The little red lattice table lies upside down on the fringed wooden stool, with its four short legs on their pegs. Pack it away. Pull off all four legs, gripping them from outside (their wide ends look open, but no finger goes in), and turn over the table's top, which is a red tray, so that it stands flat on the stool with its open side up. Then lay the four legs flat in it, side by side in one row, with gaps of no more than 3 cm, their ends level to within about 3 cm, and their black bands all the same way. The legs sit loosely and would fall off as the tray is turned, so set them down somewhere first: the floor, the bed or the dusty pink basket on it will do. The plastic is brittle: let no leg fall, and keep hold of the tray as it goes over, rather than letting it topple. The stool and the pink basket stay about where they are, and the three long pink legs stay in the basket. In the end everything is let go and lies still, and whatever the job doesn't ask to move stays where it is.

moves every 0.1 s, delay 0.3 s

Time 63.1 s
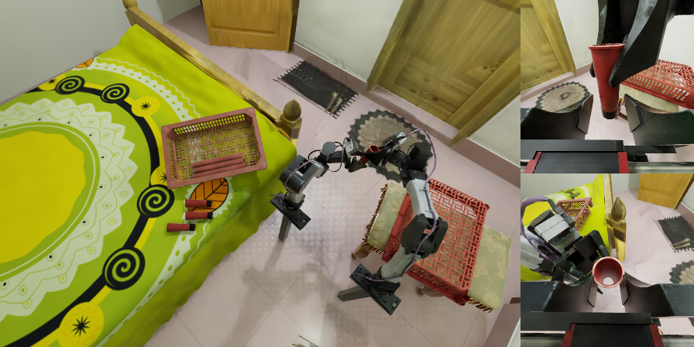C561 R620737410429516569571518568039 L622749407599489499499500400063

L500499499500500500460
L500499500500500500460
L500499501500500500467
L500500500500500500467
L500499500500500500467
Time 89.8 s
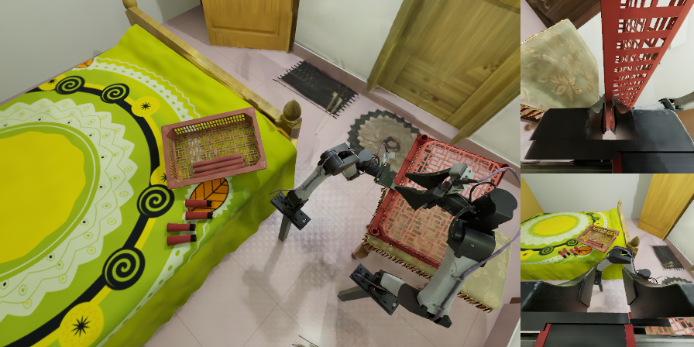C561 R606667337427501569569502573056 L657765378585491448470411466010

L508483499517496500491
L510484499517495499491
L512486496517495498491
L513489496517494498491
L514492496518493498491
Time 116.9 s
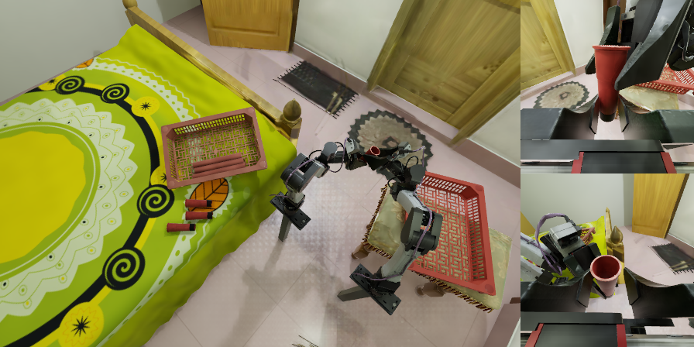C561 R621737410433482573570517569061 L623750407599489499499499400035

R500501500501500500460
R500500500501500500460
R500500500501500500462 L500500498
R500500500500500500462 L500501498
R500500500500500500462
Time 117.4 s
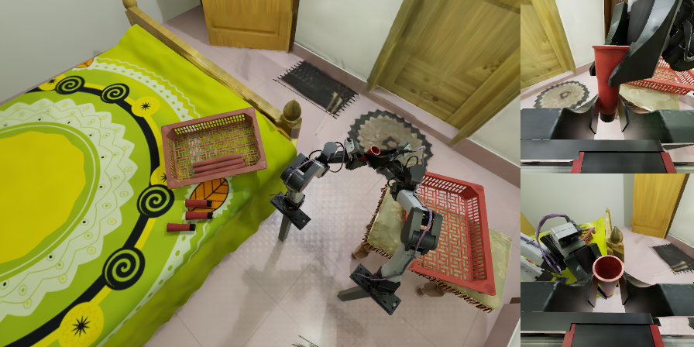C561 R621737410433482572570517569038 L623751408599489500500499400035

L500500498500501501523
L500500499500501501523
L500500499500501501521
R500498499
R500496499
R500497499
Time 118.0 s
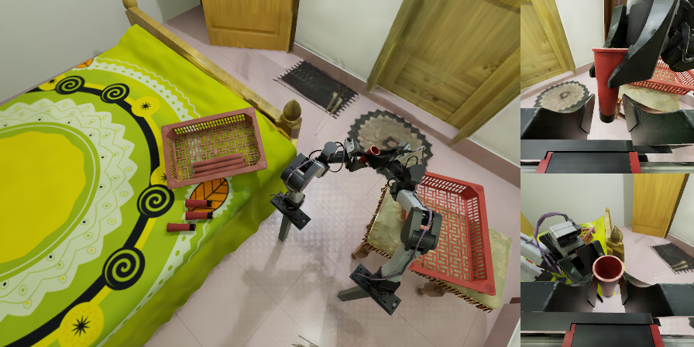C561 R621737410433483573570518569038 L623750408599489500500499400056

R500497499
R512500488501503500490 L483502501500498500500
R525503477501506500490 L466504502
R544507469497514497490 L446505515496489501500
R561500466494520494490 L436508526490483502500
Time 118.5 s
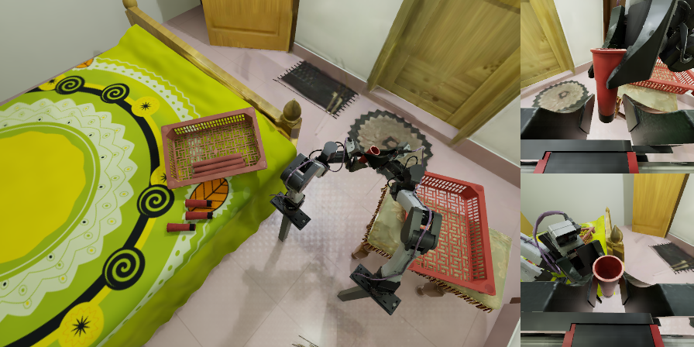C561 R621738411433483573570518569038 L623751407600490499499498400057

R567491468492524490490 L431507534485478503500
R566495471488525488490 L430511537480476504500
R564510471482525489490 L428516532476476504500
R564525470476526490490 L426518528474475503500
R567530465473526491490 L424515522474475502500
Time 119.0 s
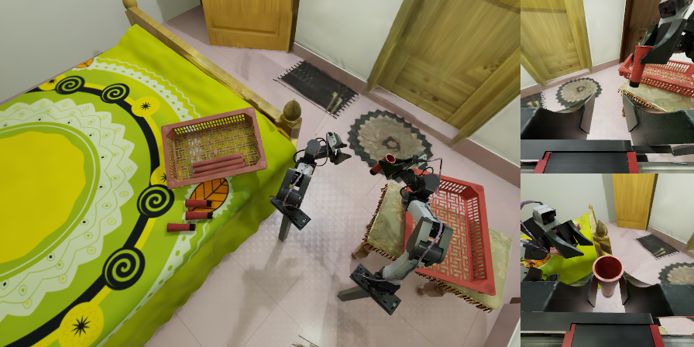C561 R640738401450490586584517551038 L600745420597488522522499402057

R567525460472526490490 L423511518474474500500
R568516452472526489490 L422512511475474499500
R567512445471525489490 L423516506475475499500
R564513437468523490490 L424520498475475498500
R561516431465522492490 L425521493476476497500
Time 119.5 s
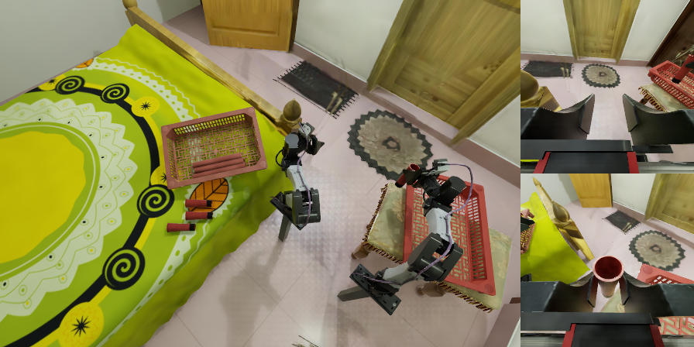C561 R668744390483519597598515514038 L567744434579500561560481423057

R555519424463520495490 L425526486476475496500
R551523420461519498490 L425528481477475495500
R545531416459517503490 L427529474477474494500
R540536412458516507490 L429529469478474494500
R531535407458514511490 L430528464478473495500
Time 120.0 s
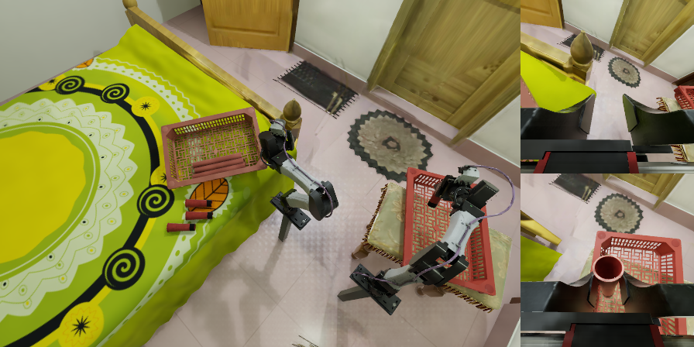C561 R696744368519552583598499478038 L531744436546518587586467461057

R525531405460512514490 L430528461478472495500
R519538410462508517490 L430530457478472494500
R515549417463505521490 L430530455478471493500
R510568443464496524490 L429530453479472493500
R507580468465489526490 L430530452479472493500
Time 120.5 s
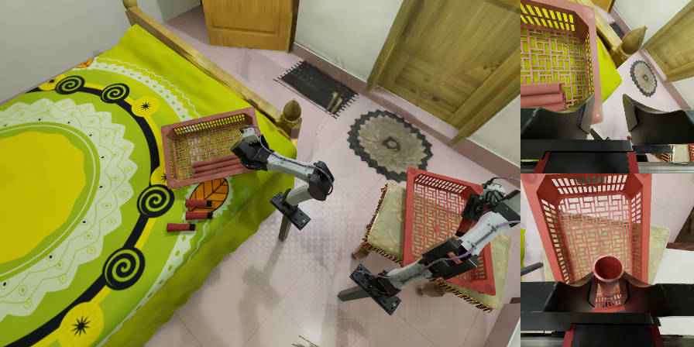C561 R717751338532583546590489458038 L498750426510538592591459507057

R502578485472487523490 L430531450480472492500
R496570492479487520490 L430531448480472492500
R488551491487491514490 L430531446481472491500
R488537492493495508490 L432530444481471490500
R488530492496497505490 L436530439482471490500
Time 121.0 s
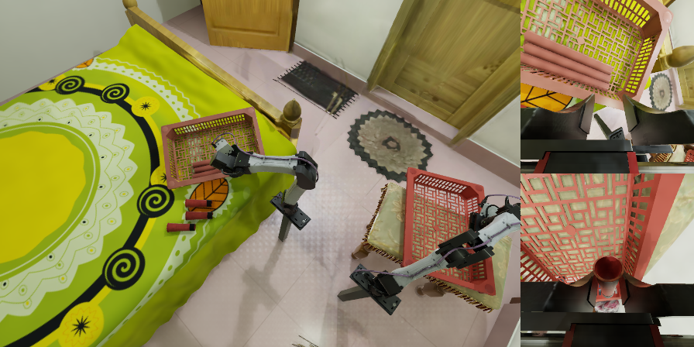C561 R729779324511599511593494464038 L467757409479558578579463549057

R489531495498498504490 L440530435482471490500
R492519497499499503490 L446531428483470489500
R494510499 L450532425483470488500
R493504499 L458532420484471488500
R491504497499499504490 L463533418484471488500
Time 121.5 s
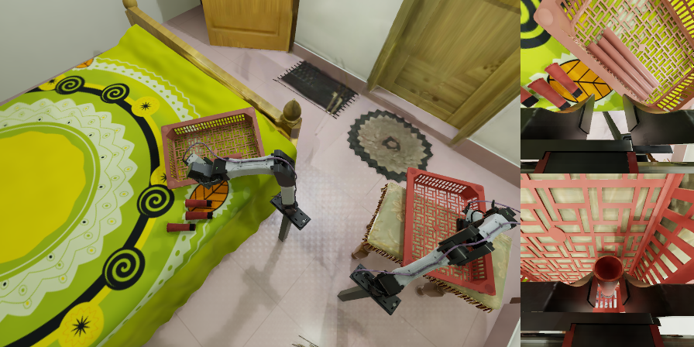C561 R727795322502600503595498470038 L438763389459574554555473579057

R489503497499499504490 L470534415485471487500
R489503496499499505490 L475535414485471487500
R489503496499499505490 L482546425487474487500
R491501497499500504490 L488556438488477487500
R491501498500500504490 L494558461492484488500
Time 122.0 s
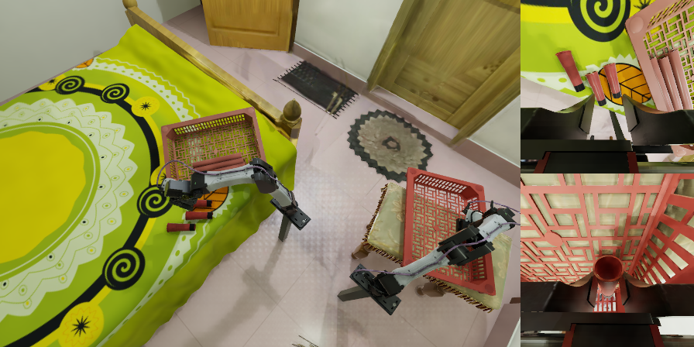C561 R728796322504600503595497470038 L416769359449583523523488597057

R492500498500500503490 L495553476494489492500
R493499498 L495536485496493496500
R495498499 L496524488496495498500
R498496500 L499523490497496497500
R499496501 L501524491498496496500
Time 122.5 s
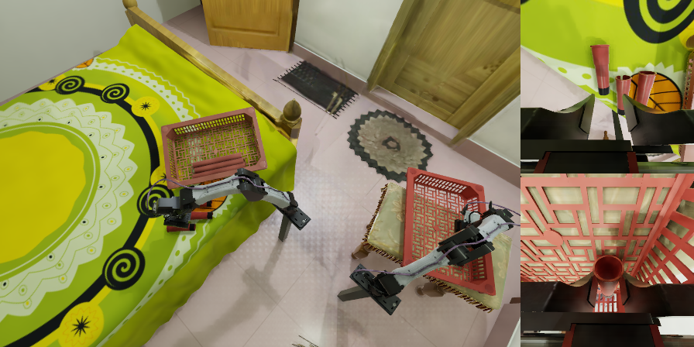C561 R727797322502600502595499470038 L411782343455589505503496600057

R499496501 L502524493499497496500
R500496501 L502524493499497496500
R500496501 L503523494499497496500
R501496501 L504518495499498496500
R501496501 L502509496
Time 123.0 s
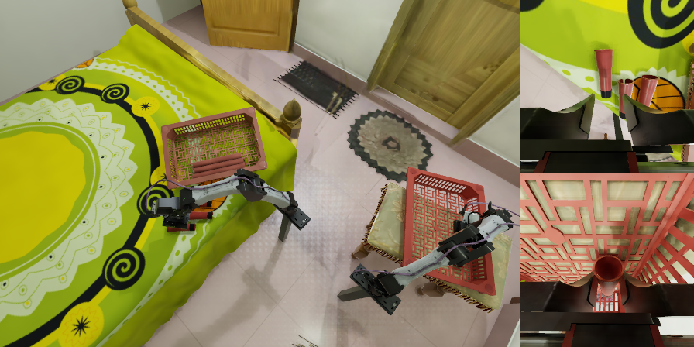C561 R725797321500600501596500470038 L409783342453588501501499600057

R501496501 L500501497
R501497500 L500497499
L500497500
L500497501
L500497501
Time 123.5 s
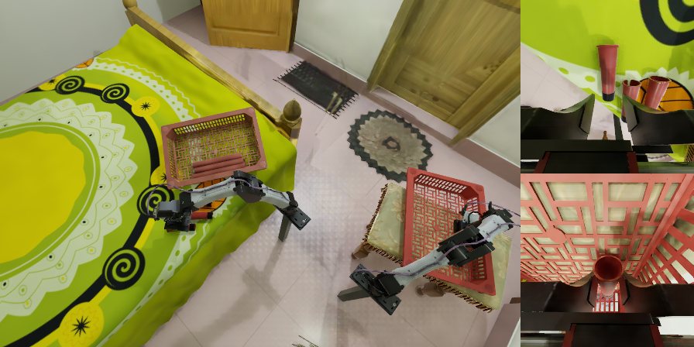C561 R725797321500600502596500470038 L410789340457590499498500600057

L500497501
L500498501
L500498501
L500498501
L500498501
L500498501
L500498501
L500498501
L500498501
L500498501
L500498501
R501504500 L500498500
R501507500 L500498501
R501506501 L500498501
R503508502 L500498501
R504509502
R505509503
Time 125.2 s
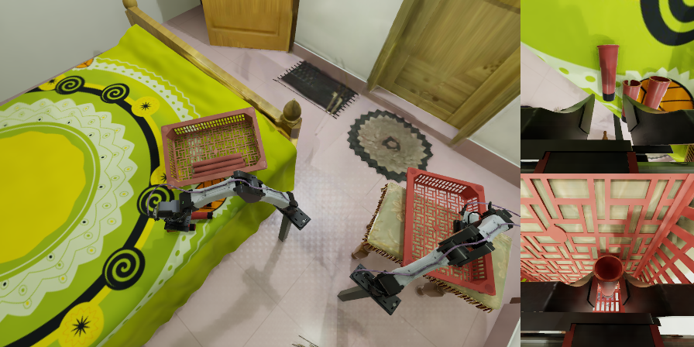C561 R724797321499600502596501470038 L410789340457590499498500600057

R506510503 L500498501
R507510504
R506510503
R500500500500500500490
hold
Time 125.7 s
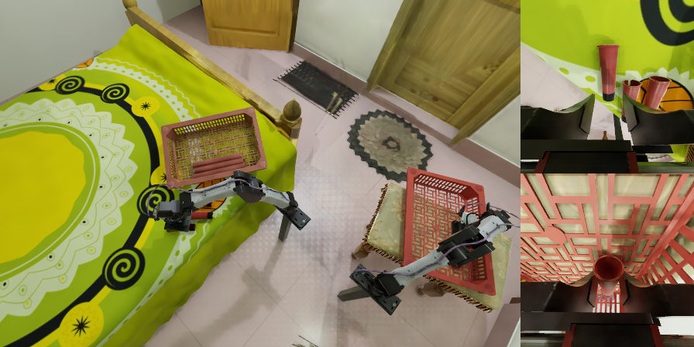C561 R724799321499600501596502470038 L410789340457590499498500600057

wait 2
L499510500501499498500
L497521500501499497500
L496532500501498495500
L494542500501498493500
L494547499501498492500
L495545499500498493500
L497532498500498495500
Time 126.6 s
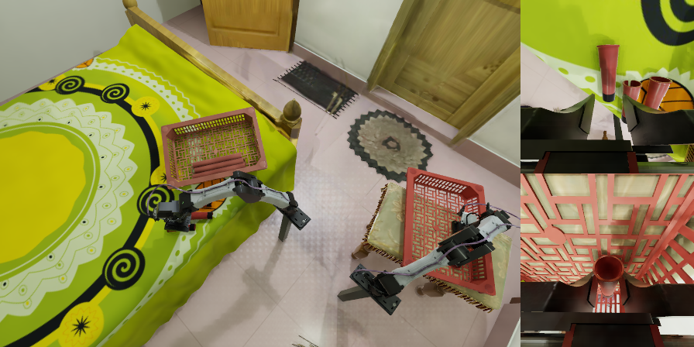C561 R724799321499600502596501470038 L410790340458591500498500600057

L496521499499498497500
L495514499
L496514499
L498516499
L499517499
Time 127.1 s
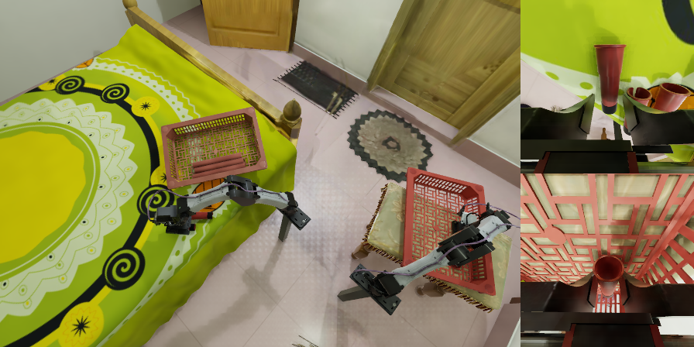C561 R724799321499600502596501470038 L409799340463593500497499600057

L500515500
L499510500
L498503500
L497499499
L497498499
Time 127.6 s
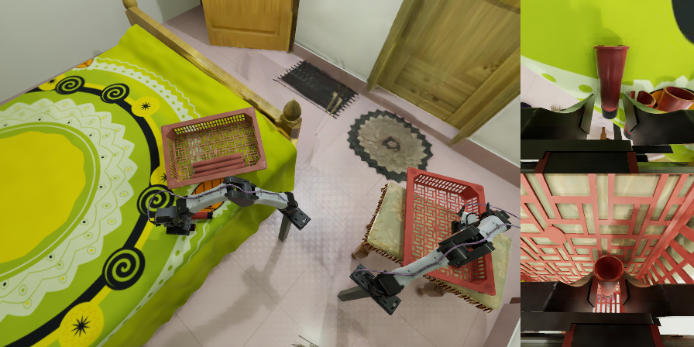C561 R724799321499600502596502470038 L409803340465594499496500600057

L498499499
hold
hold
hold
hold
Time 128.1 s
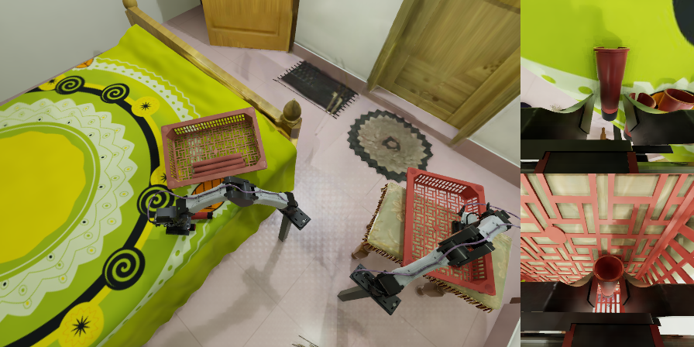C561 R724799321499600502596501470038 L409803339465594499496500600057

R500501500500500500514 L501500500501500500460
R500501500500500500506 L501500500501500500460
R500501500500500500505 L501500500501500500460
L501500501501500500467
L501500501501500500467
L501500501500500500467
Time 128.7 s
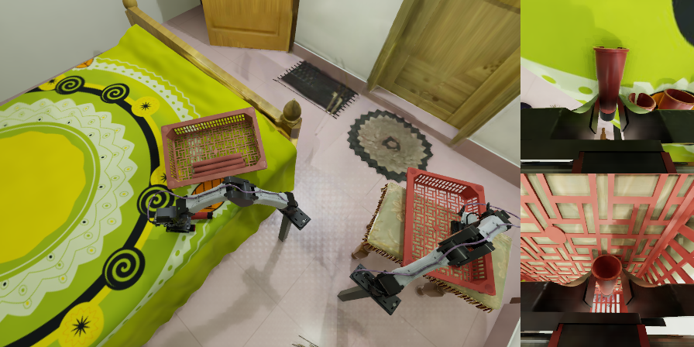C561 R724799321499600502596501470046 L409803339465594499496500600035

hold
R500494500 L501487501
R500487500 L501473501
R500473500 L508454502502502500490
R499463499 L515439504503503501490
R491448495504504497500 L529436524507509501490
R483438491509507495500 L535429544510516503490
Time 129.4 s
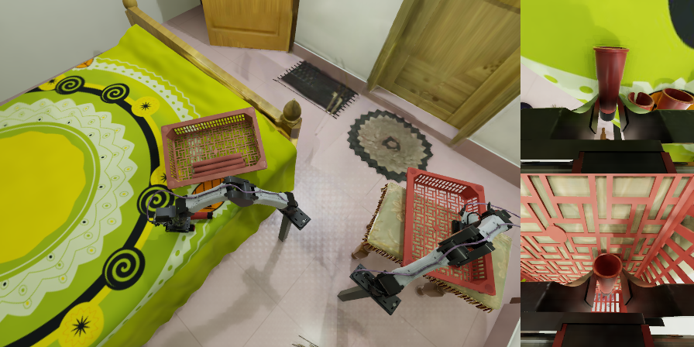C561 R724797321500600502596501471044 L408800339464593498496500600035

R472425491517511490500 L538436564513522506490
R469412493525515485500 L540452579515525506490
R469421516532512484500 L544469587516528504490
R474435543536506483500 L543476585516528505490
R475462569538498487518 L544473577517527508490
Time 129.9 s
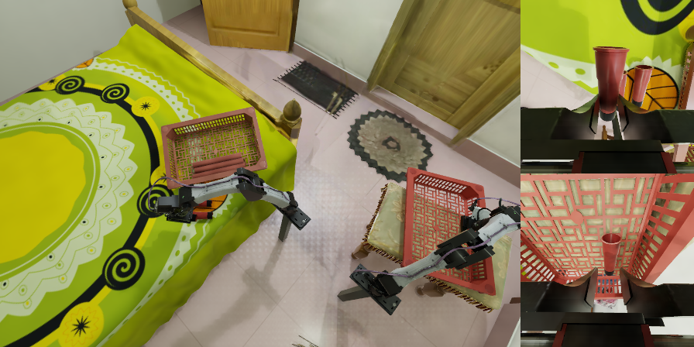C561 R720776320506599511594498466044 L416781349461592510506492599035

R472479585539492491518 L545468572517527511490
R469483590541488494511 L549463569518527512490
R468476589544487494500 L552463567519528512490
R463467586546485495500 L559465563519528511490
R458461584547483497500 L564468559520528510490
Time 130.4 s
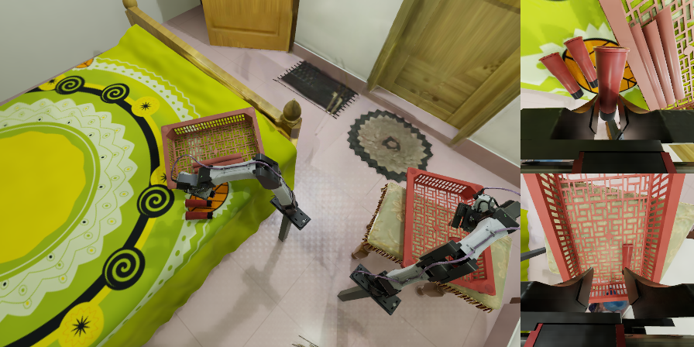C561 R704758334520586547593498464062 L436776380468587538536474590035

R452458580547480500500 L569468556520529509490
R448457575545477502500 L571468554521530509490
R445457567543476504500 L573469552522531509490
R442455560541474505500 L576471551522531507490
R441455551538474506500 L578472549523532506490
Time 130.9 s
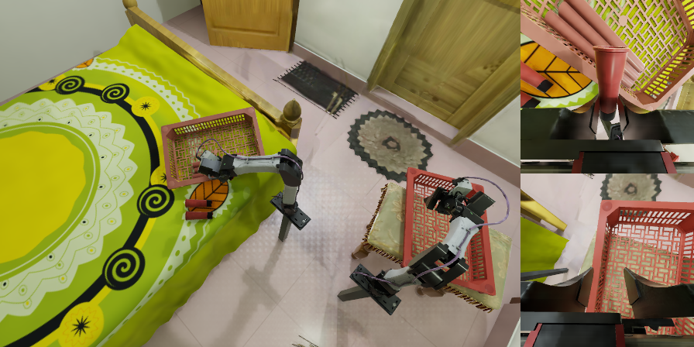C561 R686756362504557582598513485062 L460766401478574563563461567035

R441458544535474506500 L580473547523532506490
R443466537531474507500 L581474543524532505490
R443473531527474508500 L582474541524533505490
R444475524525474507500 L582475537525532504490
R444474519524474506500 L583476534525532502490
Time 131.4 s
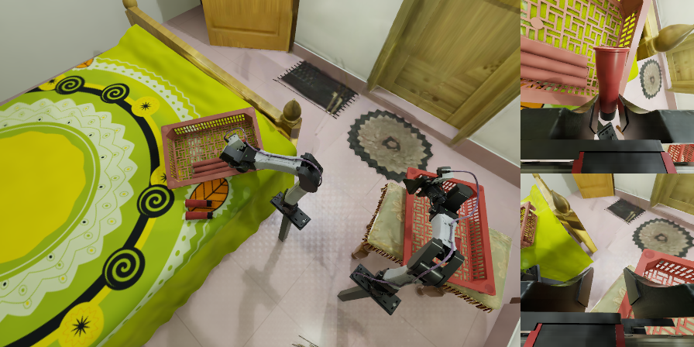C561 R667748382477523594596522518062 L486759418500559581582454534035

R446475513521476505500 L584477527525531500490
R449477508519478505500 L584476524524531499490
R457477505516483503500 L583477517524530499490
R464476503514487501500 L582477513524530499490
R478476501512492499500 L580478507523528498490
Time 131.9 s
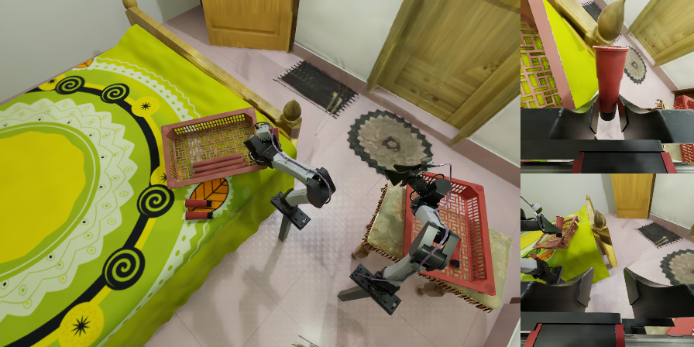C561 R644745395445496583580525555062 L523755432538537585587455481035

R489479500510496498500 L578478504523528498490
R496486500508498499500 L579479498524527498490
R498490501506499499500 L578480495524526498490
R499491501506500499500 L577483491524524497490
R499492502505500499500 L574484490524522496490
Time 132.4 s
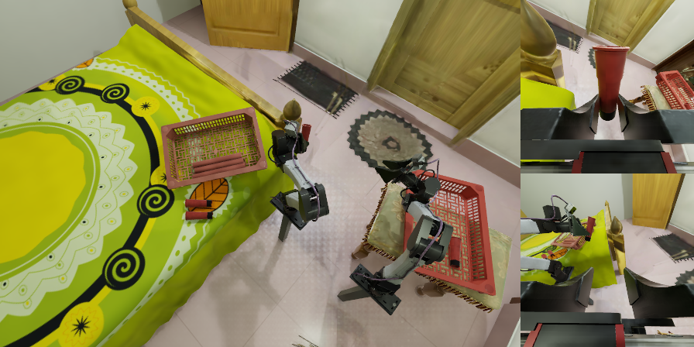C561 R633741396433488574570522567062 L558753435572518567567460438035

R499494502505500499500 L572486485524521495490
R499495501504500499500 L571485481524520495490
R499497501 L568484474525520494490
R499498501 L566485468524519493490
L556485467523517492490
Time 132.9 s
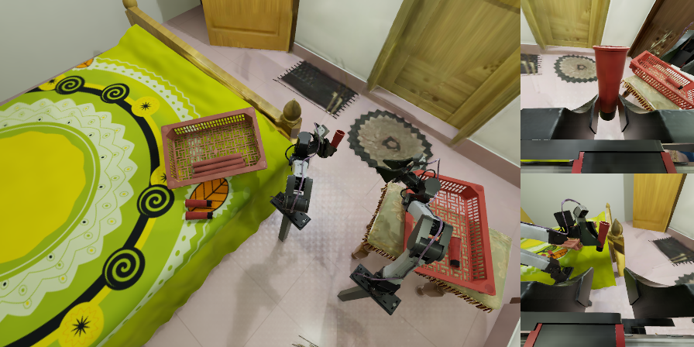C561 R633739396433486573570519569062 L593753426594504533533473410035

L548484469522514492490
L534482478519508492490
L525481485516503492490
L514479496513499493490
L506481503511497494490
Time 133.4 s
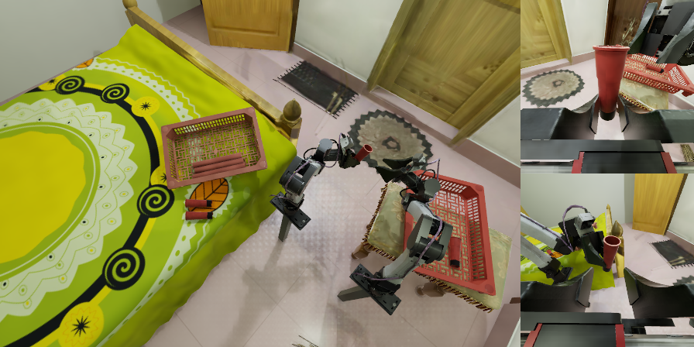C561 R633738396432485572570517569062 L618755409600497501500486401035

L502482507509496495490
L502483507508496495490
L501483507508497495490
L501483507508497495490
L501486505507498496490
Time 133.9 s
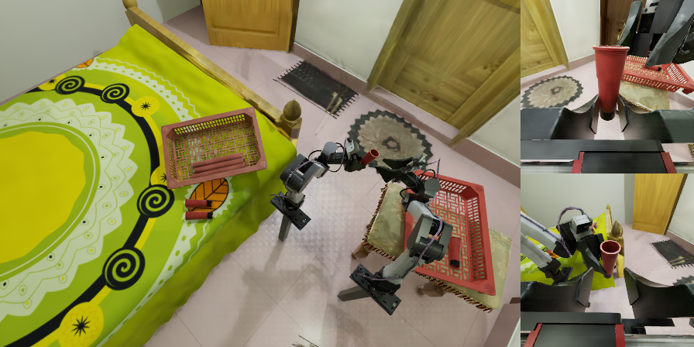C561 R633738396432485572570517569062 L622754405600494497496492400035

L500490503505498497490
L500494501503499499490
L499496500
L499497499
L499498499
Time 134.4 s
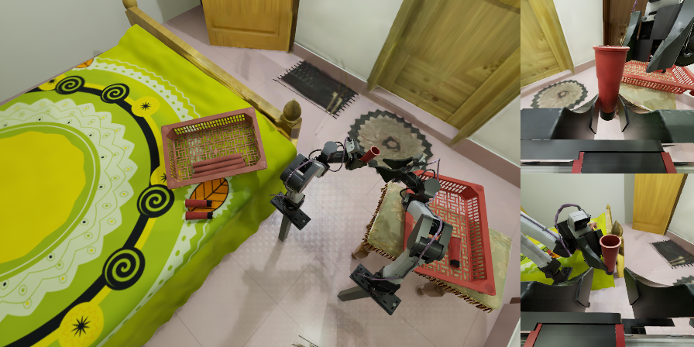C561 R633738396432485572570517569062 L623751407600491499499498400035

hold
L500502499
L500503499
L500503499
L500503499
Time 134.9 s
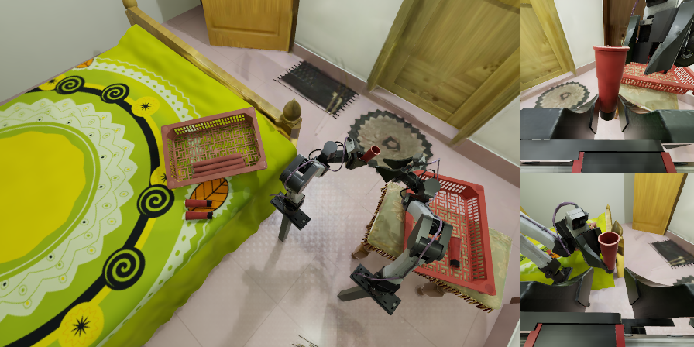C561 R633738396432485572570517569062 L623749407599489499499500400035

L500503499
hold
hold
hold
hold
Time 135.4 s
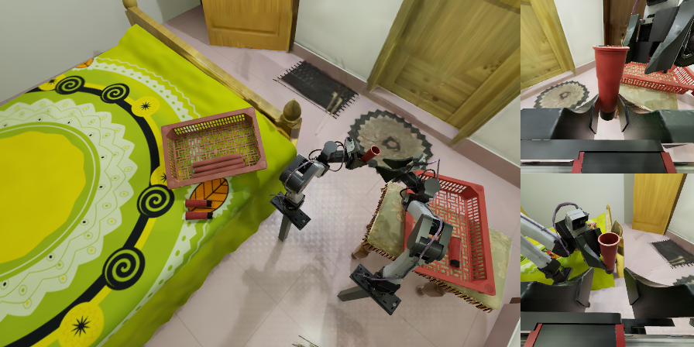C561 R633739396433485572570518569062 L623749407599490499499499400035

R494498507
R488497514
R482495520501500501500
R481496522
R482498522
R483497522
R486497519
